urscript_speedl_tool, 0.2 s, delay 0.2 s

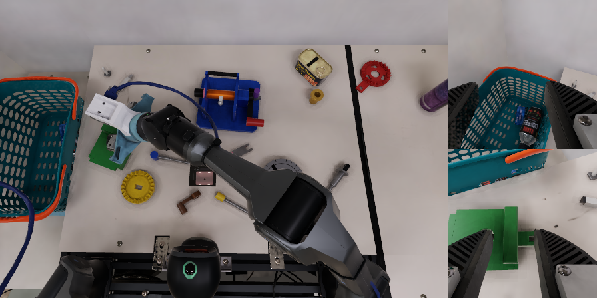R -264 601 234, -65 71 27, 36 -2 93, 43. L -455 394 128, -38 37 85, 91 0 41, 67. Camera 685, -1 96 29, 100 1 0

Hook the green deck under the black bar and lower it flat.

speedl(in_tool([-0.004, 0.000, 0.001, 0.00, 0.00, 0.00]), a=5) # right
rq_move(136) # right
speedl(in_tool([0.000, 0.000, 0.000, 0.00, 0.00, 0.00]), a=5) # left
rq_move(71) # left
